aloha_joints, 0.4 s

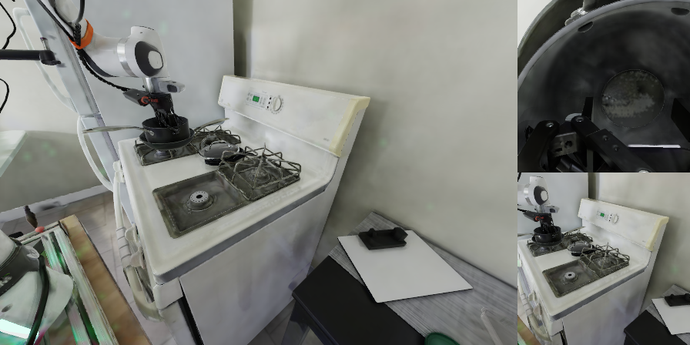R joints 16 14 17 -123 -7 137 41, 482 308 74, 1 1 -100, 7 100 1, 76. Camera 151 -411 353, 68 51 -53, 62 -78 5
[0.273, 0.243, 0.299, -2.144, -0.117, 2.399, 0.709, 0.86]

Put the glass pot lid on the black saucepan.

[0.264, 0.098, 0.291, -2.050, -0.055, 2.154, 0.662, 0.56]
